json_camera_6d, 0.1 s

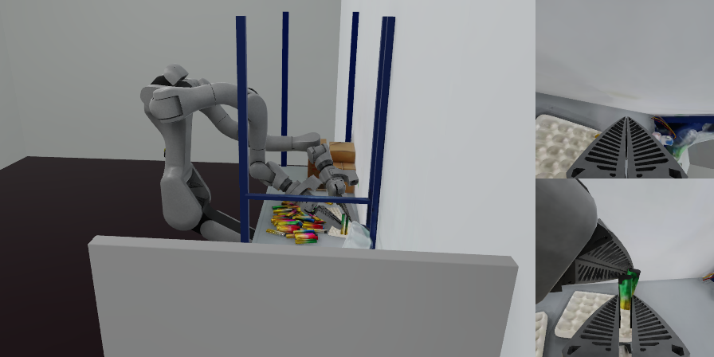R 273 177 1798, 78 60 -19, -35 17 -92, 18. L 321 152 1773, 32 77 -56, -4 -57 -82, 0. Camera 824, 0 -94 -34
{"right": {"position": [0.273, 0.177, 1.798], "rotation": [0.518, -0.786, -0.338, -0.350, 0.165, -0.922], "gripper": 0.018}, "left": {"position": [0.321, 0.152, 1.773], "rotation": [0.948, -0.284, 0.147, -0.045, -0.573, -0.818], "gripper": 0.000}}

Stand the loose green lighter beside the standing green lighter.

{"right": {"position": [0.272, 0.178, 1.796], "rotation": [0.498, -0.778, -0.383, -0.355, 0.221, -0.909], "gripper": 0.003}, "left": {"position": [0.321, 0.152, 1.774], "rotation": [0.948, -0.283, 0.146, -0.045, -0.573, -0.818], "gripper": 0.000}}
